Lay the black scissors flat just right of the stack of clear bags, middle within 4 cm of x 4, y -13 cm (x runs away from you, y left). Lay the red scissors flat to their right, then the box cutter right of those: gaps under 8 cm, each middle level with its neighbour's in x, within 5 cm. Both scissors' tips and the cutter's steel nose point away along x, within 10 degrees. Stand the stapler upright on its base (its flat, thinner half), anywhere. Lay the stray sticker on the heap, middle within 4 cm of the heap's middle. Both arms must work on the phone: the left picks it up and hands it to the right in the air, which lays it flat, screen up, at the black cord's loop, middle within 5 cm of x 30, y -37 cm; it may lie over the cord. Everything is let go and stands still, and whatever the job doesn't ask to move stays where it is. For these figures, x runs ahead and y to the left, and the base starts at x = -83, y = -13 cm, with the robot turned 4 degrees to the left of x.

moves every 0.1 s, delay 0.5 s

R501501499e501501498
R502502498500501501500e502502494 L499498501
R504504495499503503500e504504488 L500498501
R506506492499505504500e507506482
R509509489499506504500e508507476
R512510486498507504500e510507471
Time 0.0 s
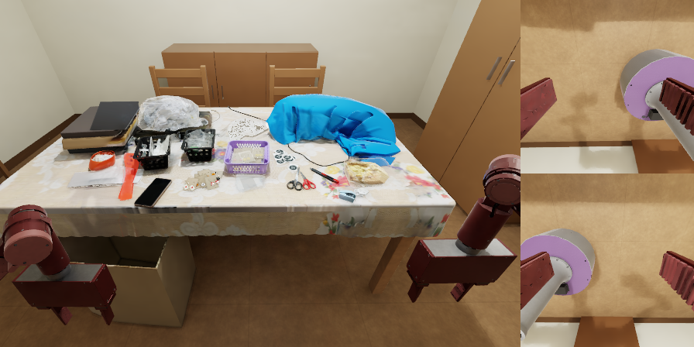C537 R603640319500600493600500503092e666609276 L403655312501599488600499500092e358629261 E500538

R515510484498508504500e512505466
R518510482499509504500e513503460
R522509480499510504500e514500456
R526508479498511503500e515495453
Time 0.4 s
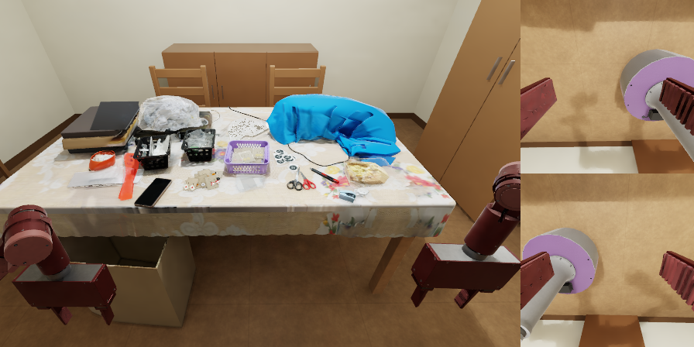C537 R606642316495599491600505497092e668611269 L403655312501599488600499500092e358629261 E500538

R529506478499511501500e515490453
R532503478500511500500e516484451
R534499478500511499500e516478452
R536497477499510498500e516471455
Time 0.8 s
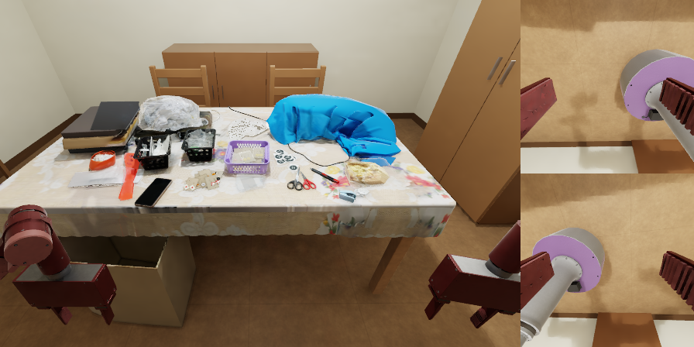C537 R613646308487599490598511483092e674612253 L403655312501599488600499500092e358629261 E500538

R537492480500509496500e515465460
R536490481500507494500e514459464
R533485486501505494500e514454472
R531482491501504493500e512451479
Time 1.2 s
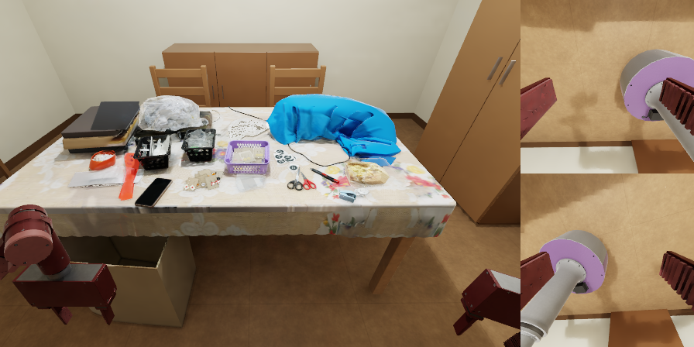C537 R626648299485599492594512467092e680605233 L403655312501599488600499500092e358629261 E500538

R526482494500502492500e511449488
R520479501501499492500e510448497
R514478507502497493500e507449504
R507479512502496494500e505452511
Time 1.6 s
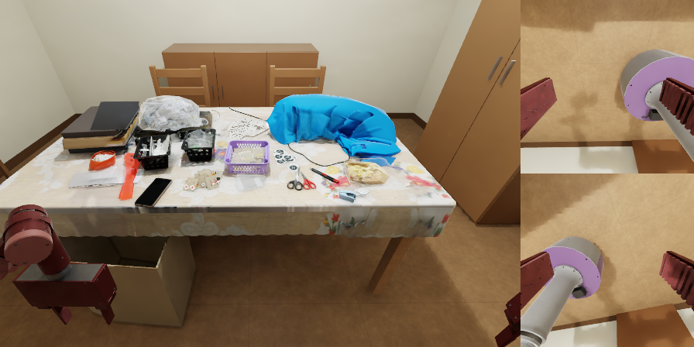C537 R642643292491599494590506457092e687589218 L403655312501599488600499500092e358629261 E500538

R499483516501494494500e504456520
R491488517500492495500e503460527
R485491518500491497500e501467530
R479493521501491499500e499473532
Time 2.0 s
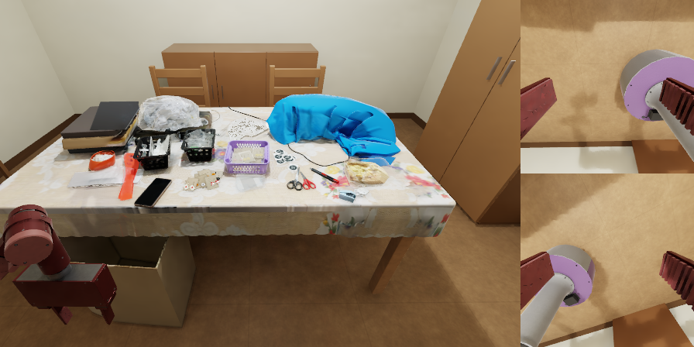C537 R651634292502600497590497457092e691568216 L403655312501599488600499500092e358629261 E500538

R474497521501490500500e498479534
R471501519500490501500e497485535
R468504516499491502500e496490535
R467506514499491503500e495494533
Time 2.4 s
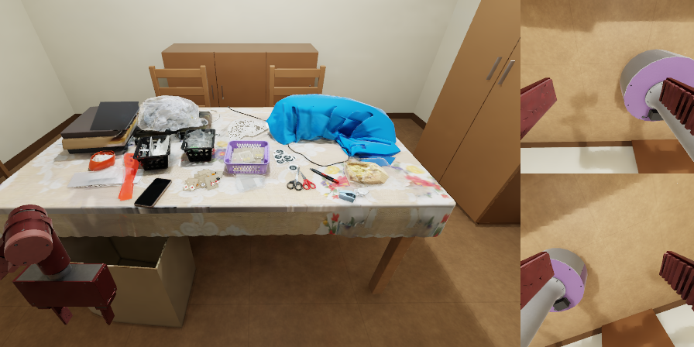C537 R642633298509600498594491466092e685557224 L397660314501599488600499499092e352634264 E500538

R468505512500492503500e495498529
R470506509500493503500e495500525
R474506507500494504500e496501521
R479505505499495503500e496502516
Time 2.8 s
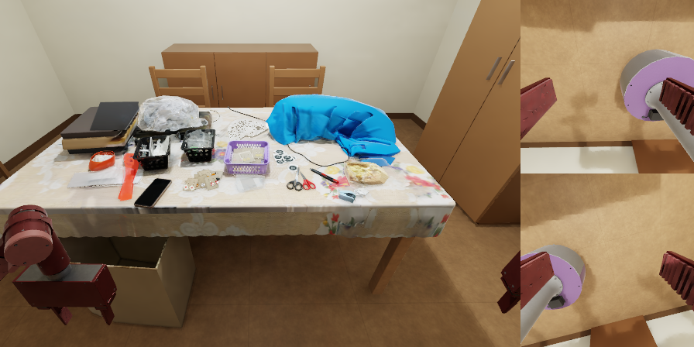C537 R630633307508600500598492479092e684549238 L397660314500599488600499499092e352634264 E500537

R484503503500497502500e497502513
R490502502e498502506
R497500501e499501503
hold
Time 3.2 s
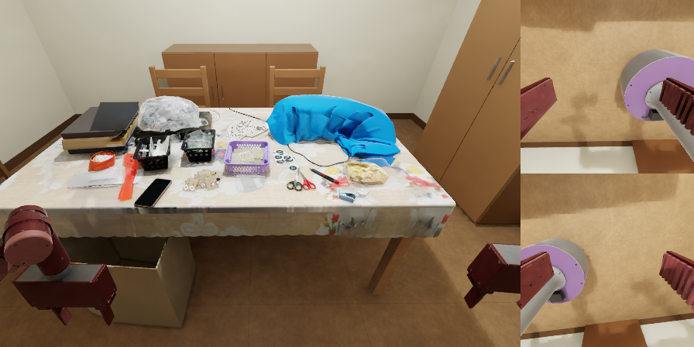C537 R623630311503600500600497491092e689543250 L403655312501599488600499500092e358629261 E500537

hold
hold
hold
R489501508500500500493 L505493506501502500500
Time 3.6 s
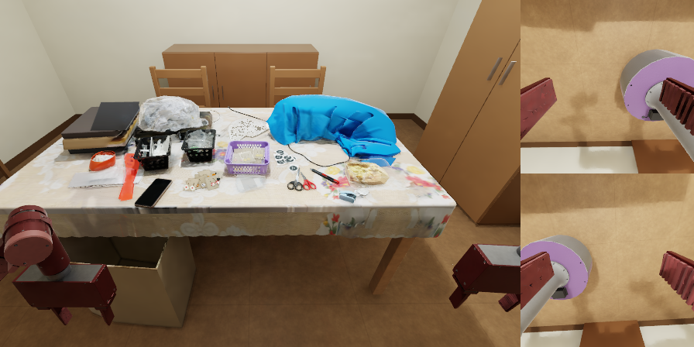C537 R619631312501600500600499494092e688544255 L403655312501599488600499500092e358629262 E500537

R478501515500501500493 L510486512503504500500
R467502521500502500487 L516478518504506500500e495480528
R461503526500503500488 L521473522505507499500e494473535
R456503528500503500484 L521470524506508499500
R453503529500503500487 L522470524506508500500
R453504529500502500483e463493551 L519476519504507500500e501475529
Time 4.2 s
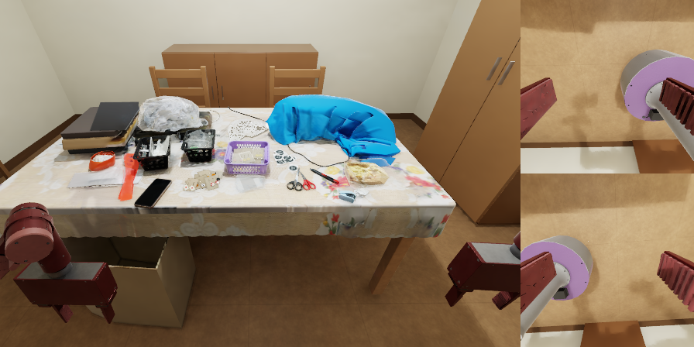C537 R614631315501600500600499493087e685543262 L405652315500599490600500498092e359627266 E500537

R453504529500502500486e460495547 L514482515503505500500e492472521
R453503531500503500483 L506491508
R453503530500503500487 L501497502
R455503528500503500485 Le489488500
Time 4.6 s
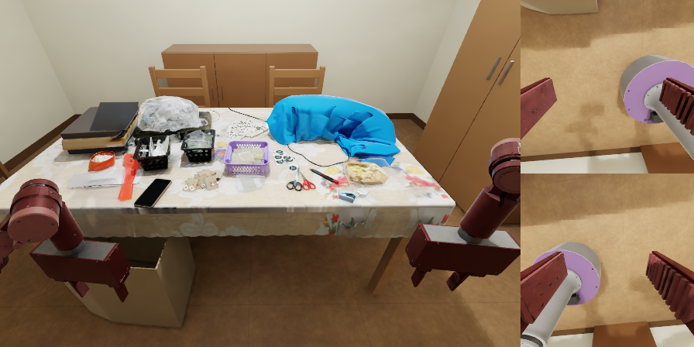C537 R593638325501600500599499487067e669547279 L407647325500600497599499487092e353625279 E500537

R457503526500503500488 Le486485500
R465503522500503500489
R471503517500502500491 L498499501
R486501509
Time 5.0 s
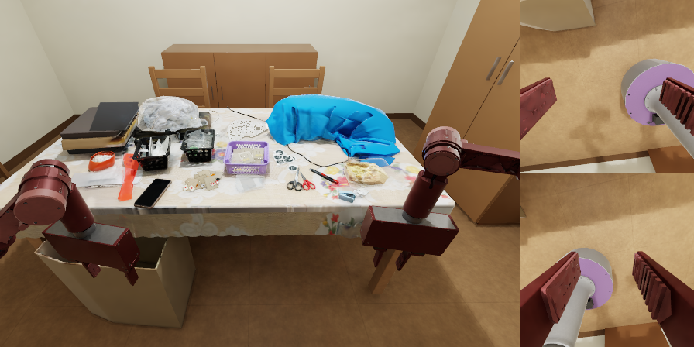C537 R571640340501600500598499481042e651546300 L412641330500600501598500480092e353617288 E500537

R496500502 Le492491500
Le493492500
hold
hold
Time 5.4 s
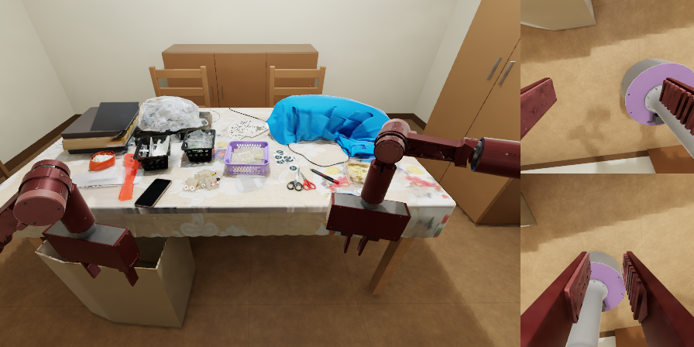C537 R561635349500600500597500477024e644543311 L418636328500600500598500481092e356609285 E500537

hold
B505501500
B510502500
B515503500
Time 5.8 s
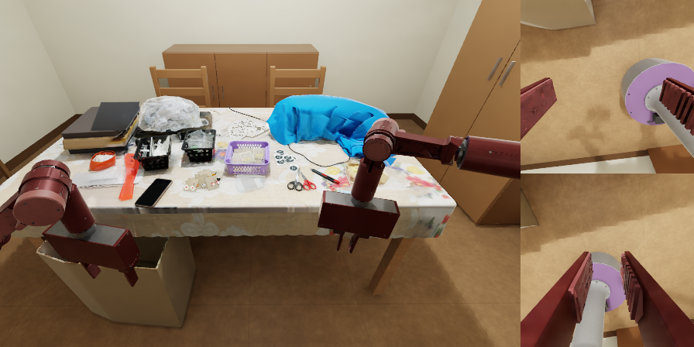C537 R559636350500600500597500478023e641543312 L418636328500600500598500481092e355608286 E500537

B518504500
B519504500
B519504500
B519504500
B519504500
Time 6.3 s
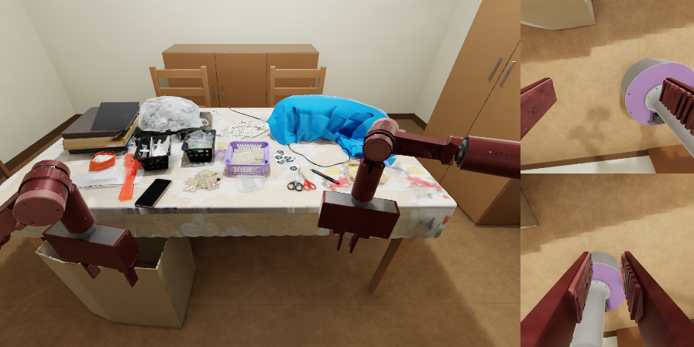C537 R554637351500600500597500477023e635545313 L412638330500600500598500480092e349609288 E500537

B520504500
B520505500
B520505500
B520505500
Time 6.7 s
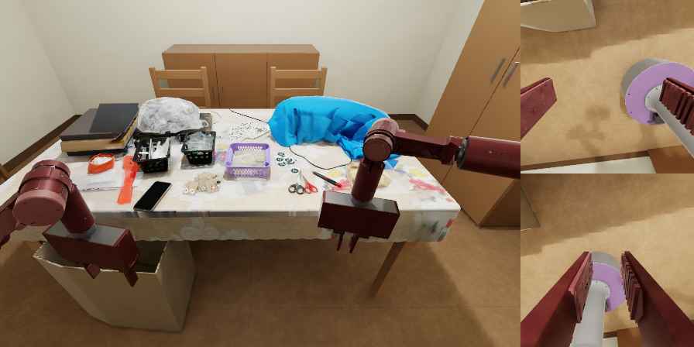C538 R556640352500600500598500479023e637547316 L414640329500600500598500482092e352612286 E500537

B519504500
B519504500
B519504500
B519504500
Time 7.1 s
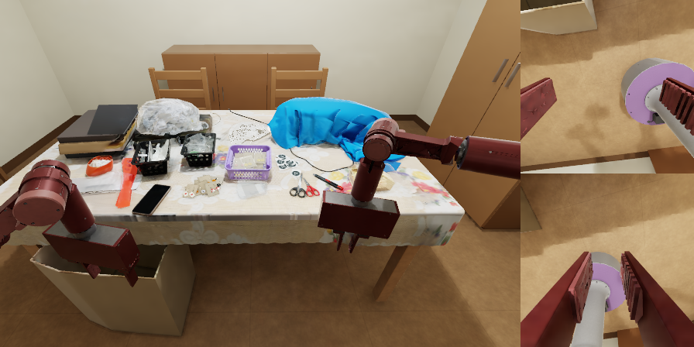C537 R555639352500600500597500478023e636547314 L413639330500600500598500481092e350611287 E500537

B520505500
B520505500
B520505500
B520504500
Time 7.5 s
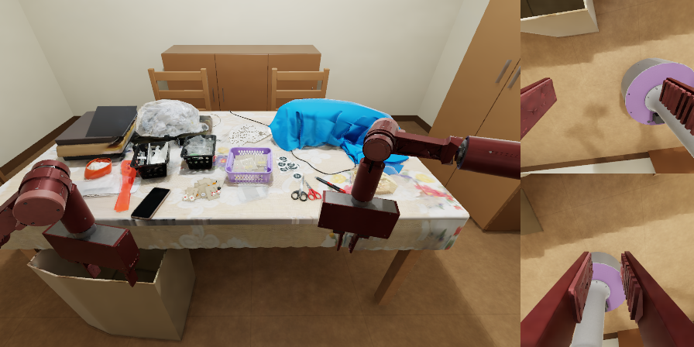C536 R555638354500600500597500477023e635546315 L413638333500600500598500480092e350610291 E500537

B519504500
B519504500
B519504500
B519505500
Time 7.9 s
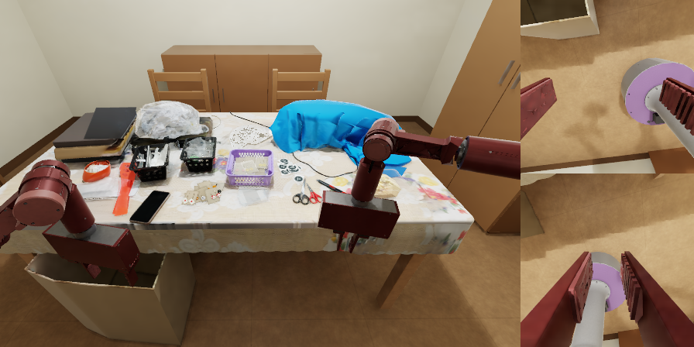C537 R554640352500600500597500477023e635547314 L412640330500600500598500481092e350612288 E500537

B520505500
B520505500
B520504500
B520504500
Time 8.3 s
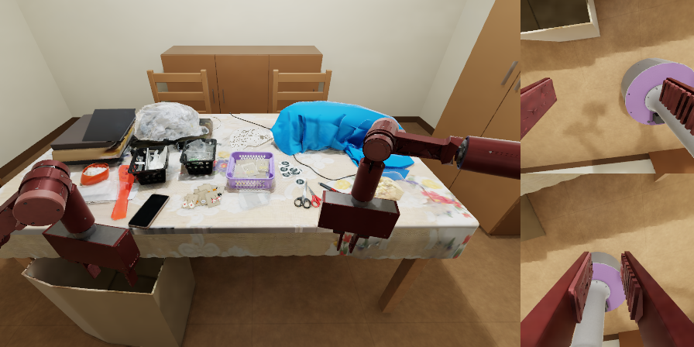C537 R555642353500600500597500478023e636550316 L414642332500600500598500481092e351614289 E500537

B519504500
B519504500
B519504500
B519505500
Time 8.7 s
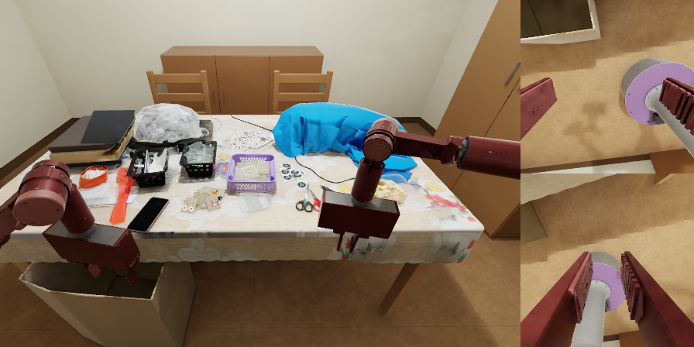C537 R557638355500600500597500477023e638546317 L415638333500600500598500481092e353610291 E500537

B520505500
B520505500
B520504500
B520504500
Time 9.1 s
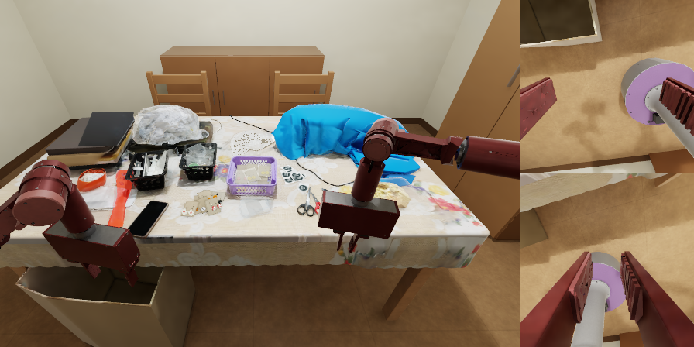C537 R561641349500600500598500478023e642548312 L419641326500600500598500482092e357613283 E500537

B519504500
B519504500
B519505500
B519505500
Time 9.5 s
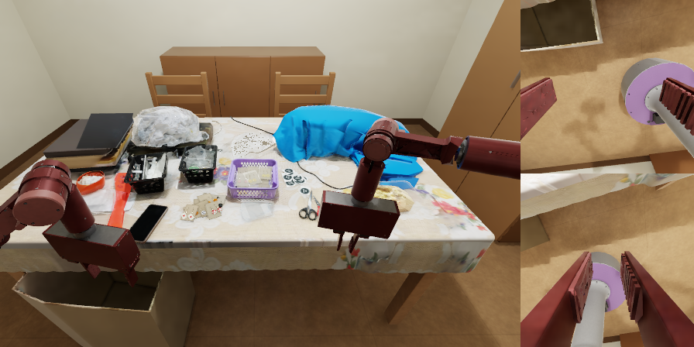C537 R558642352500600500597500477023e639550314 L416642331500600500598500480092e353614289 E500537

B520505500
B520504500
B520504500
B520504500
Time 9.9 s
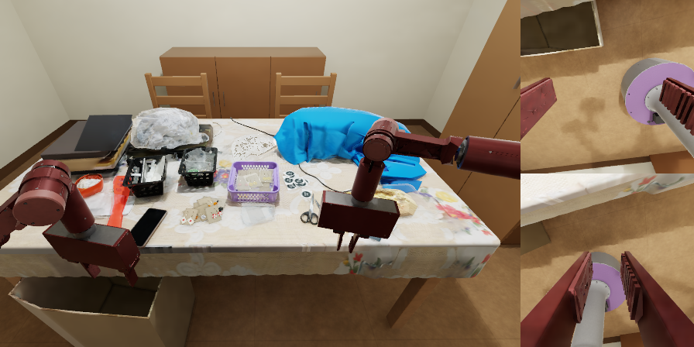C537 R554637353500600500597500477023e634545315 L412637333500600500598500480092e349609291 E500537

B519504500
B519505500
B519505500
B519505500
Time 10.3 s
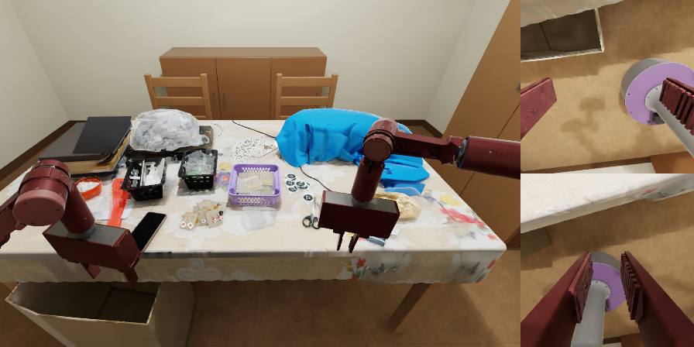C537 R557638353500600500597500477023e637546315 L415639332500600500598500480092e352610290 E500537

B520504500
B520504500
B520504500
B519504500
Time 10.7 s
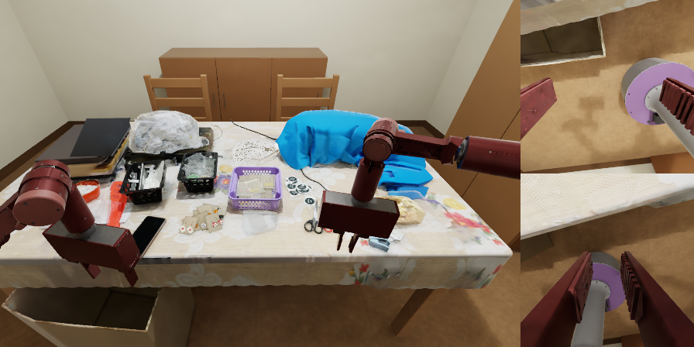C537 R555639352500600500598500478023e636547316 L413639329500600500598500482092e351611286 E500537

B519504500
B519505500
B519505500
B520505500
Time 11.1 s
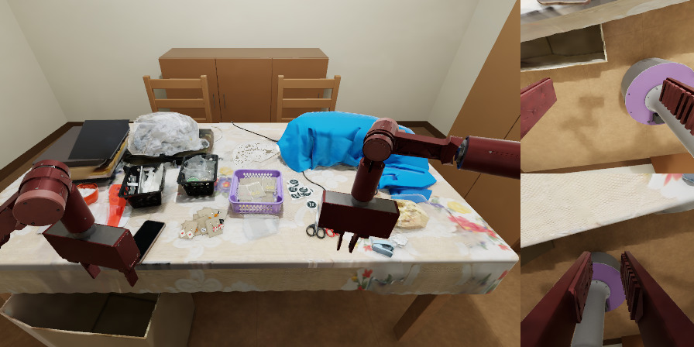C537 R554639352500600500597500477023e635547314 L412639331500600500598500480092e350611289 E500537

B520504500
B520504500
B520504500
B519504500
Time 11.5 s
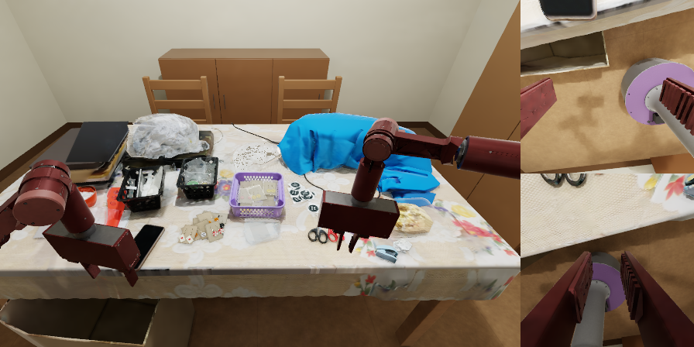C537 R554634348500600500597500477023e635542310 L412635328500600500598500480092e349606286 E500537

B519505500
B519505500
B519505500
B520504500
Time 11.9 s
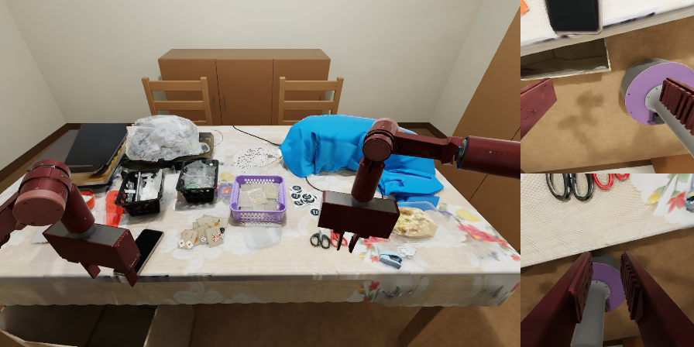C537 R555636353500600500598500479023e637544317 L414637330500600500598500482092e352608287 E500537

B520504500
B520504500
B520504500
B519504500
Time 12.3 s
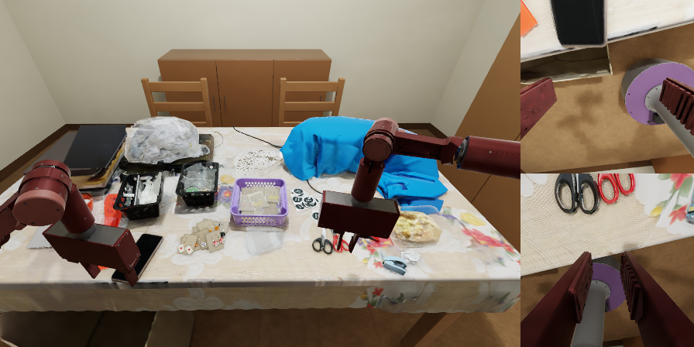C537 R556639355500600500597500477023e637546317 L414639333500600500598500481092e351611291 E500537

B519505500
B519505500
B519505500
B520504500
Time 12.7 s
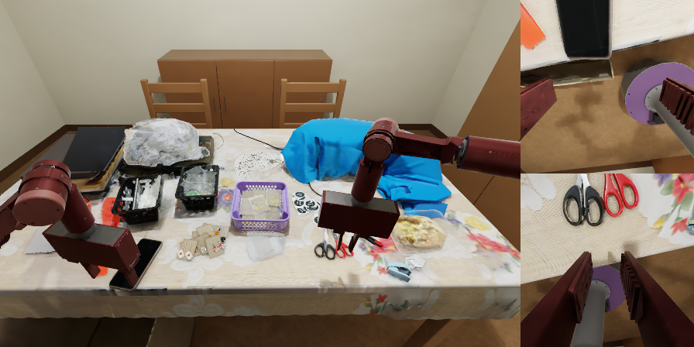C537 R552643349500600500598500479023e633550313 L410643326500600500598500482092e348615283 E500537

B520504500
B520504500
B520504500
B519505500
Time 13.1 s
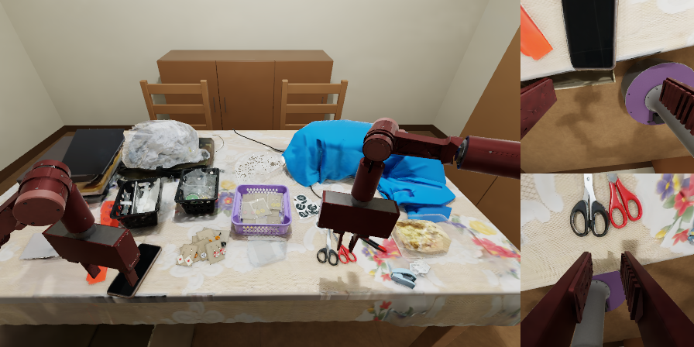C537 R552638351500600500597500477023e633546313 L410638331500600500598500480092e347610289 E500537

B519505500
B519505500
B519504500
B520504500
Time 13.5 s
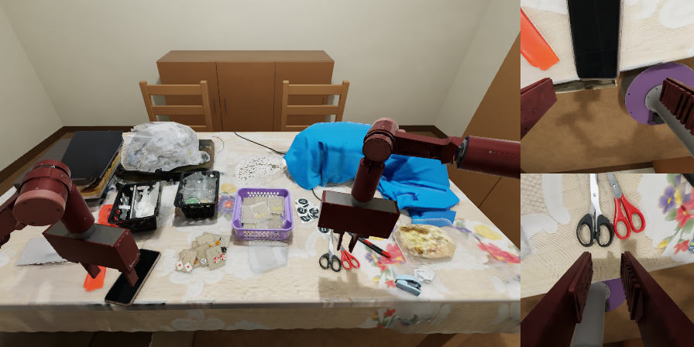C537 R554640352500600500597500478023e635548315 L412640331500600500598500481092e349612288 E500537

B520504500
B520504500
B520505500
B519505500
